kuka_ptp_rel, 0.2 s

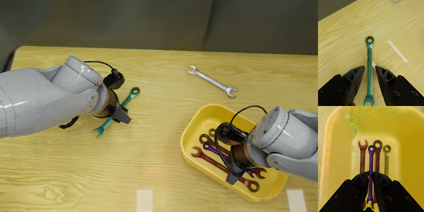R joints 1 -33 -33 -117 81 45 -9, 352 -156 28, 19 19 -96, 83 -55 5, 9. L joints 1 -52 32 -86 -102 37 11, 492 126 12, 27 -22 -94, -62 -78 1, 26. Camera 105 19 805, 45 0 -89, -1 -100 0

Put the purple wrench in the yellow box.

R: PTP_REL {A1 0.36, A2 0.16, A3 -0.25, A4 0.00, A5 -0.90, A6 0.01, A7 1.01}
R: GRIP(26.8)
L: PTP_REL {A1 0.14, A2 -0.03, A3 -0.04, A4 0.06, A5 0.11, A6 -0.15, A7 -0.01}
L: GRIP(0.0)
